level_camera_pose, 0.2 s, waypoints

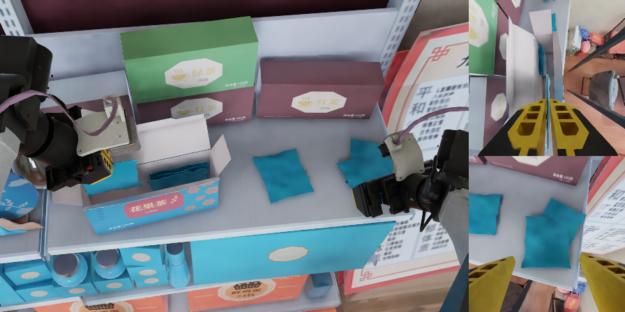R 308 810 423, -23 81 54, 93 2 37, 94. L -163 647 361, 45 87 19, 25 8 -96, 4. Camera 856, 3 86 51, 100 -4 0
R577703356477581554593502537094 L459662340545587519525508404004

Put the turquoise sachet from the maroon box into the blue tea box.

R576705357477580556593501538094 L458671344547587515526502404000
